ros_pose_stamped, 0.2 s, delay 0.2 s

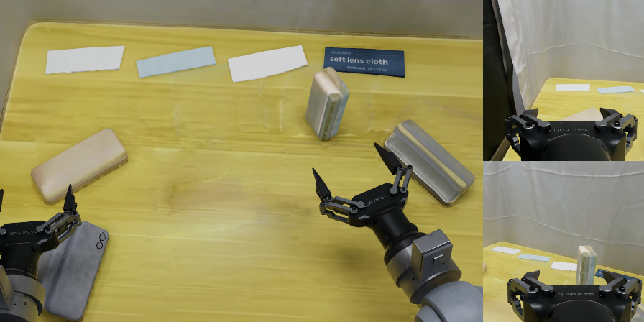R 423 -223 174, 96 14 -25, 15 -99 2, 102. L 498 240 153, 92 -16 -37, -17 -99 1, 102. Camera 96 21 1005, 39 -10 -91, -25 -97 0
right_pose: {position: {x: 0.4230, y: -0.2228, z: 0.1744}, orientation: {x: -0.789, y: -0.066, z: -0.609, w: 0.037}}
right_gripper: {position: 0.1018}
left_pose: {position: {x: 0.4982, y: 0.2398, z: 0.1532}, orientation: {x: 0.824, y: -0.068, z: 0.561, w: 0.051}}
left_gripper: {position: 0.1018}

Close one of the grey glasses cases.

left_pose: {position: {x: 0.4410, y: 0.2580, z: 0.1456}, orientation: {x: 0.860, y: -0.102, z: 0.495, w: 0.063}}
